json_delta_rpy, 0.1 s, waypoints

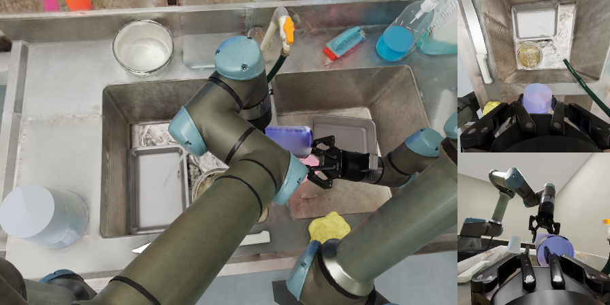R 387 -167 413, 17 95 25, 97 -21 14, 37. L 433 -73 441, -8 -23 -97, 100 -5 -7, 63. Camera 163 59 1175, 31 -7 -95, -10 -99 4

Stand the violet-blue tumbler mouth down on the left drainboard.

{"right": {"position": {"x": -3.4, "y": -17.7, "z": 12.3}, "rotation": {"roll": 0.4, "pitch": 0.1, "yaw": -0.3}}, "left": {"position": {"x": -0.6, "y": 0.6, "z": 16.3}, "rotation": {"roll": 0.3, "pitch": -0.4, "yaw": 0.6}, "grip": 0.26}}
